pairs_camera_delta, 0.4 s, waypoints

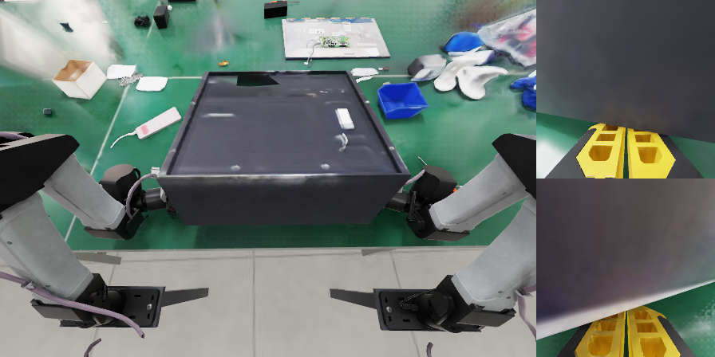R 221 23 576, -91 -26 32, 38 -82 42, 0. L -176 36 571, 96 -15 24, 25 85 -46, 0. Camera 563, -1 -44 -90

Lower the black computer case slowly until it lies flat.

R: position x=-7 y=-14 z=+0 rotation rx=+3.0 ry=-4.2 rz=-3.3 | L: position x=+8 y=-7 z=-5 rotation rx=+4.3 ry=+3.0 rz=+2.7
